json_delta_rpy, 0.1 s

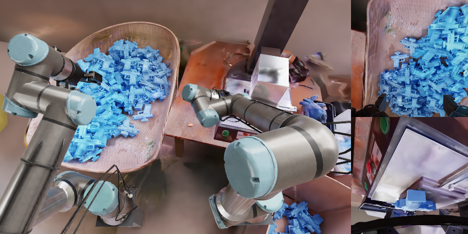R 420 -284 654, 16 -82 -55, 98 21 -2, 74. L 376 357 889, 47 -2 -88, 2 100 -2, 87. Camera -160 9 1461, 54 2 -84, -1 -100 -3

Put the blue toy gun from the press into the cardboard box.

{"right": {"position": {"x": 0.6, "y": -0.1, "z": -1.0}, "rotation": {"roll": -0.2, "pitch": -0.1, "yaw": -0.3}, "grip": 0.82}}
